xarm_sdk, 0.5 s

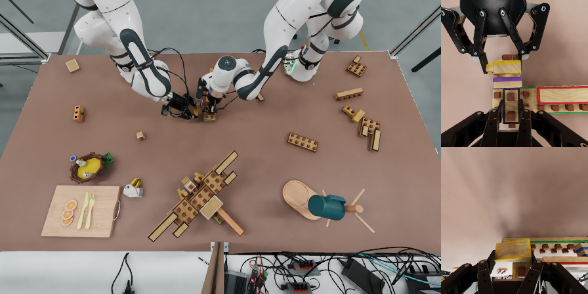R 296 -120 57, 5 71 -70, -100 7 -1, 64. L 285 -46 64, -2 -26 -97, -100 9 -1, 32. Camera 827 28 939, -34 -2 -94, 0 100 -2
right.set_servo_cartesian([296.2, -119.7, 56.7, -179.6, 45.6, -93.7])
right.set_gripper_position(605)
left.set_servo_cartesian([284.8, -45.7, 64.3, -179.6, -15.2, -95.2])
left.set_gripper_position(300)

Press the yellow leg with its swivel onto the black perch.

right.set_servo_cartesian([296.4, -117.9, 56.7, -179.6, 45.6, -94.0])
right.set_gripper_position(220)
left.set_servo_cartesian([284.9, -45.7, 64.4, -179.7, -15.2, -95.2])
left.set_gripper_position(0)
